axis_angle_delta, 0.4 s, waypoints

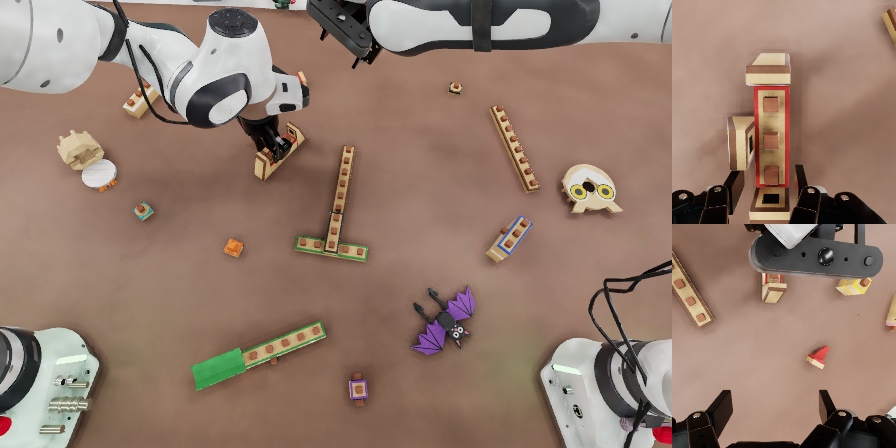R 608 -16 229, 22 23 -95, 53 79 31, 78. L 474 141 52, 3 -2 -100, -61 -79 0, 47. Camera 5 1 790, 37 -2 -93, 2 -100 3

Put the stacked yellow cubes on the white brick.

right position: 0.0 0.0 0.0; gripper: 7.9
left position: 0.4 3.8 6.6; rotation: 0.13 0.43 -0.89 2.0; gripper: 4.7
